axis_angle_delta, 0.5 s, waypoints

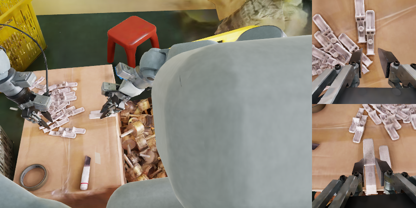R 529 206 49, -4 68 -73, 100 5 0, 21. L 506 392 61, -7 -25 -97, -96 29 -1, 27. Camera -83 93 845, 62 -9 -78, -15 -99 0

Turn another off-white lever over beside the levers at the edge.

right position: 0.0 0.2 -1.4; rotation: 0.64 0.68 -0.36 0.6; gripper: 0.0
left position: -0.3 0.0 -2.7; rotation: 0.47 0.57 0.68 0.5; gripper: 2.7
